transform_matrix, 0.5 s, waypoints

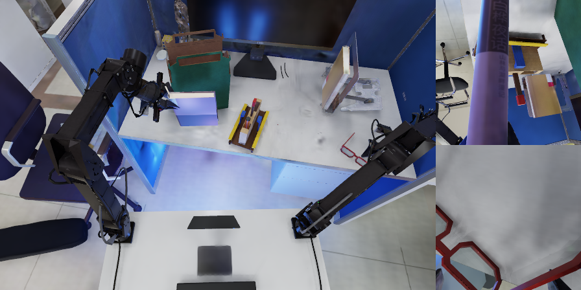R 242 -606 39, 2 33 -94, -8 -94 -33, 77. L 357 109 231, 11 -71 -69, 98 -3 19, 19. Camera -164 0 858, 50 -2 -86, -3 -100 1
right matrix: 0.997 -0.078 0.024 0.242 -0.081 -0.940 0.332 -0.606 -0.003 -0.333 -0.943 0.039; gripper: 0.077
left matrix: 0.151 0.982 0.114 0.357 0.703 -0.026 -0.711 0.109 -0.695 0.187 -0.694 0.231; gripper: 0.019

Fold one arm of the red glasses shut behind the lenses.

right matrix: 0.996 -0.091 0.021 0.242 -0.093 -0.937 0.337 -0.600 -0.011 -0.337 -0.941 0.033; gripper: 0.062
left matrix: 0.152 0.982 0.113 0.357 0.703 -0.027 -0.711 0.109 -0.695 0.187 -0.694 0.231; gripper: 0.000
